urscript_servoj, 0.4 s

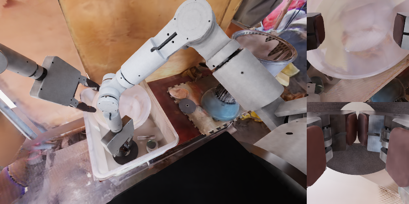R joints -152 -106 -50 81 -44 45 39, 396 -31 131, 7 0 -100, 42 -91 3, 23. L joints -150 -97 139 -89 -44 99 -115, 616 9 383, 25 -39 -88, 64 -61 46, 101. Torso joints 12. Base. Head -29 48. Camera 54 -30 896, 58 -32 -75, -48 -88 0
servoj([-2.6466, -1.8530, -0.8720, 1.4105, -0.7666, 0.7894, 0.6864]) # right
rq_move(196) # right
servoj([-2.6237, -1.6863, 2.4335, -1.5535, -0.7761, 1.7327, -2.0045]) # left
rq_move(2) # left
set_torso([0.012])
set_base([0.000, 0.000, 0.0000])
set_head([-0.5052, 0.8384])

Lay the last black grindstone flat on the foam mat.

servoj([-2.6545, -1.8559, -0.8782, 1.4106, -0.7699, 0.7807, 0.6882]) # right
rq_move(102) # right
set_base([0.000, 0.000, -0.0001])
set_head([-0.5031, 0.8399])
